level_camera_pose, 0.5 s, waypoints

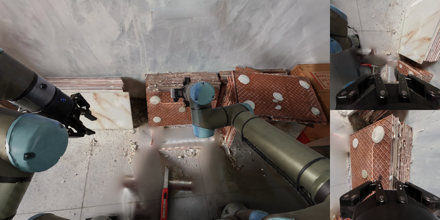R 126 639 479, -5 79 62, -7 -62 78, 40. L -223 468 206, 31 95 3, -8 0 100, 46. Camera 869, 4 87 50, 100 -4 0
R531660370495579562493438578040 L444617301531595503492500600046

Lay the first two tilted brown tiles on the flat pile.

R532661367495579561493439579040
